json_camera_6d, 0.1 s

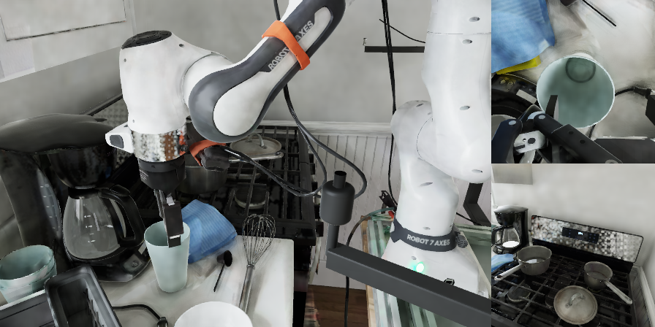R -140 122 666, -2 86 51, 35 48 -80, 87. Camera 543, 0 -91 -42
{"arm": {"position": [-0.140, 0.122, 0.666], "rotation": [0.936, -0.162, 0.312, 0.351, 0.483, -0.802], "gripper": 0.087}}

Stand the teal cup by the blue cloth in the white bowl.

{"arm": {"position": [-0.155, 0.129, 0.658], "rotation": [0.929, -0.156, 0.334, 0.367, 0.497, -0.786], "gripper": 0.087}}
